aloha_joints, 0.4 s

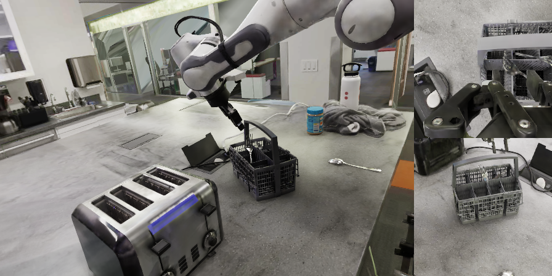R joints 3 51 -11 -59 -20 96 -55, 708 -154 208, -24 -44 -87, -81 58 -7, 37. Camera 229 567 504, 62 -70 -36, -78 -62 -13
[0.054, 0.888, -0.185, -1.028, -0.344, 1.682, -0.957, 0.42]

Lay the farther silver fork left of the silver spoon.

[0.060, 0.868, -0.182, -1.084, -0.364, 1.741, -0.972, 0.43]
